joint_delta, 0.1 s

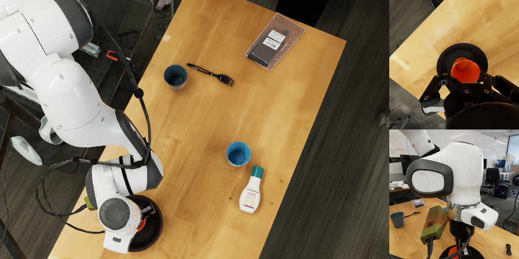R joints -16 31 -17 -124 18 153 -12, 457 -309 88, -1 0 -100, 57 82 -1, 76. Camera 648 -285 1420, -11 22 -97, 90 44 0

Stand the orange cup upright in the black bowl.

R482534516528513513483460
